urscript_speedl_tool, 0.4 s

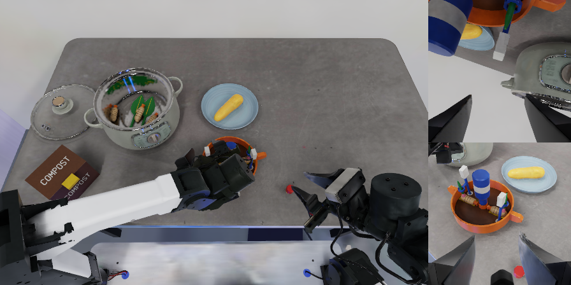R 189 527 184, -54 56 63, 76 0 65, 40. L -31 562 291, -10 54 84, -91 29 -30, 52. Camera 739, 0 88 47, 100 0 0

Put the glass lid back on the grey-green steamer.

speedl(in_tool([0.000, 0.000, 0.000, 0.00, 0.00, 0.00]), a=5) # right
rq_move(138) # right
speedl(in_tool([-0.080, 0.083, 0.046, -0.13, 0.08, -0.69]), a=5) # left
rq_move(99) # left
